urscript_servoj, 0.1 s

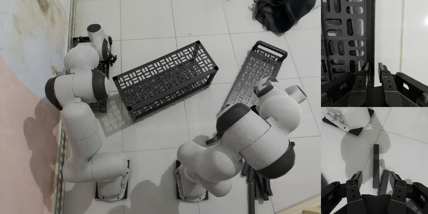R joints -45 2 -7 -137 8 105 143, 229 -466 160, -25 52 -82, 90 43 0, 50. L joints 8 37 -1 -99 1 136 -42, 663 296 64, -1 0 -100, 4 -100 0, 17. Camera -50 -39 1190, 35 0 -94, 1 -100 1
servoj([-0.7875, 0.0305, -0.1223, -2.3990, 0.1323, 1.8268, 2.4952]) # right
rq_move(105) # right
servoj([0.1345, 0.6537, -0.0248, -1.7318, 0.0218, 2.3804, -0.7269]) # left
rq_move(204) # left

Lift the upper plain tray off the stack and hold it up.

servoj([0.1339, 0.6640, -0.0237, -1.7142, 0.0204, 2.3744, -0.7177]) # left
rq_move(255) # left
